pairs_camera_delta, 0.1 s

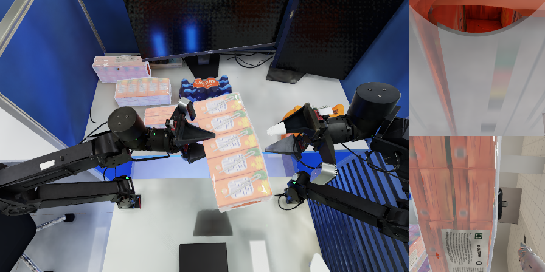R 144 8 455, -98 18 9, -16 -43 -89, 88. L 17 16 481, 99 5 -16, -13 -44 -89, 69. Camera 828, 1 -47 -88

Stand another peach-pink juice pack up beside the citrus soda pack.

R: position x=-12 y=+2 z=+1 rotation rx=+0.0 ry=+0.0 rz=+0.3 | L: position x=-2 y=-2 z=-1 rotation rx=+0.6 ry=+1.5 rz=+0.3 grip=-18
